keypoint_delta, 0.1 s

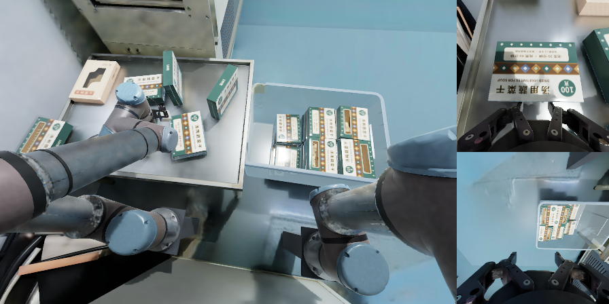R 725 433 203, 9 87 49, -99 1 16, 88. L -388 736 363, -21 98 2, 11 0 99, 61. Camera 766, -5 94 35, 100 6 0

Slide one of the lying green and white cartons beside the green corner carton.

L449502505500500496501500505
